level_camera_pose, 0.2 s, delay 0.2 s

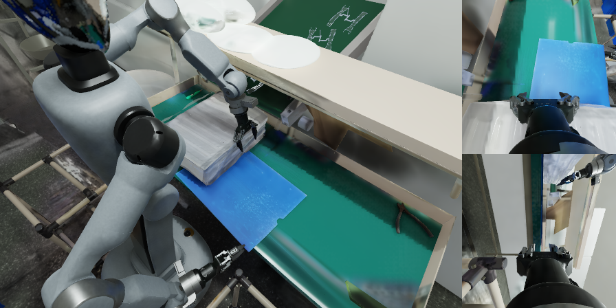R 53 910 339, 83 1 56, 1 -100 1, 45. L 95 797 763, 27 94 -22, -63 0 -78, 102. Camera 912, 1 75 67, 100 -1 0
R513728335583501556501400501045 L524699441527594478437500422102

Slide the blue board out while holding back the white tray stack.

R514727337582501558500400501045
